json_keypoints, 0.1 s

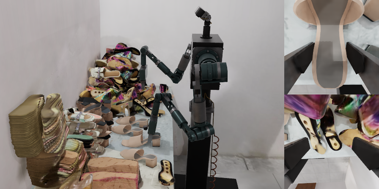R 424 -423 204, -1 -2 -100, 2 -100 2, 80. L 308 126 43, 16 1 -99, 5 -100 -1, 56. Camera 120 1767 941, 13 -93 -34, -99 -14 0
{"right": {"points": [425.2, -420.2, 323.5, 423.0, -372.6, 202.5, 424.8, -472.6, 204.5]}, "left": {"points": [289.1, 124.2, 161.7, 310.0, 87.9, 43.0, 306.3, 163.8, 43.5]}}

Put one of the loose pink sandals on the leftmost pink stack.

{"right": {"points": [426.4, -419.4, 325.6, 424.1, -371.9, 204.6, 426.0, -471.9, 206.6]}, "left": {"points": [289.3, 124.2, 161.8, 309.1, 107.9, 43.3, 307.4, 143.5, 43.4]}}
